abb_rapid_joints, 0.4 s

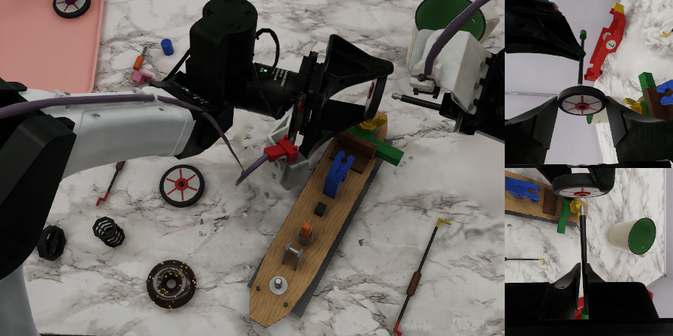R joints 15 71 62 -44 -20 -62, 303 -204 194, 46 46 -76, 89 -25 39, 7. L joints -37 115 65 38 68 86, 328 -104 186, -23 -97 -7, -24 13 -96, 67. Camera 1 -1 697, 41 6 -91, 4 -100 -5
T_ROB_R: MoveAbsJ [15.2,71.0,61.8,-44.2,-19.6,-61.6], vmax, fine, tool0;
T_ROB_R: g_MoveTo 7.4;
T_ROB_L: MoveAbsJ [-37.1,115.0,65.3,38.4,67.8,85.6], vmax, fine, tool0;
T_ROB_L: g_MoveTo 67.4;

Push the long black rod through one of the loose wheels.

T_ROB_R: g_MoveTo 0.0;
T_ROB_L: MoveAbsJ [-37.3,115.0,65.7,38.6,68.0,85.3], vmax, fine, tool0;
T_ROB_L: g_MoveTo 55.2;
